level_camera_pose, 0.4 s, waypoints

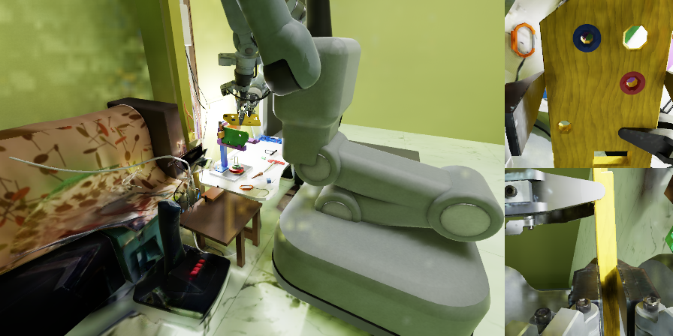R -16 269 970, -11 25 -96, -13 96 27, 10. L -53 265 940, -13 95 28, -15 -30 94, 74. Camera 567, 0 46 89, 100 1 0
R496567492489525404487596527010 L487566485487595528485470594074

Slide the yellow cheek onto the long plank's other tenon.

R496567492489525404488596527000 L487566485487595528485470594038
